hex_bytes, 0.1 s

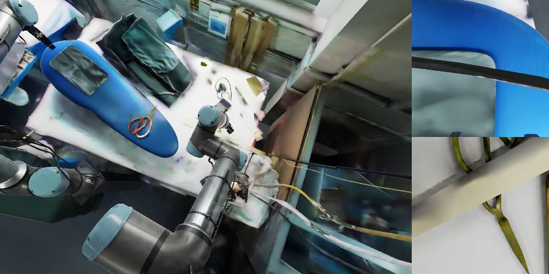R 101 904 295, 30 93 22, -59 0 81, 40. L -746 765 640, 0 100 0, -78 0 62, 50. Camera 984, 0 97 24, 100 0 0

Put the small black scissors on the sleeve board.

8038047FB80080080089E8008008008008008006D5
